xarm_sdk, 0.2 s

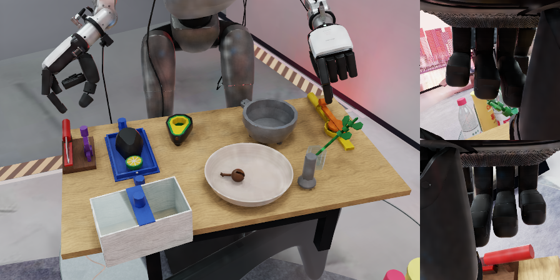R 13 -337 282, 64 16 -75, 26 -96 1, 32, tips 5 92 209, -10 170 199, -14 78 131, -32 79 122, -51 87 115. L 170 235 302, 25 -24 -94, -81 48 -34, 28, tips -57 -97 195, -70 -170 185, -50 -79 119, -66 -78 108, -83 -83 96. Camera 949 -281 874, -76 22 -62, 28 96 0
right.set_servo_cartesian([13.2, -336.6, 282.0, 179.0, -41.5, 15.9])
right.set_gripper_position(254)
right.move_thumb(4.8, 91.7, 209.1)
right.move_index(-9.8, 170.3, 199.3)
right.move_middle(-14.3, 78.3, 130.8)
right.move_ring(-31.7, 79.4, 121.8)
right.move_little(-51.5, 87.1, 115.3)
left.set_servo_cartesian([170.0, 234.9, 301.6, -160.2, -4.4, -122.0])
left.set_gripper_position(223)
left.move_thumb(-56.8, -97.0, 195.4)
left.move_index(-70.5, -169.7, 185.4)
left.move_middle(-49.7, -79.3, 119.1)
left.move_ring(-65.6, -78.4, 108.0)
left.move_little(-83.2, -83.2, 95.7)

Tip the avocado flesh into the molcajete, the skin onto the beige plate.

right.set_servo_cartesian([5.4, -320.1, 283.8, 180.4, -40.9, 26.6])
right.set_gripper_position(366)
right.move_thumb(4.9, 90.9, 208.9)
right.move_index(-9.9, 171.3, 199.3)
left.set_servo_cartesian([170.0, 234.8, 301.6, -160.2, -4.5, -122.0])
left.set_gripper_position(278)
left.move_thumb(-56.8, -97.2, 195.4)
left.move_index(-70.4, -168.8, 185.4)
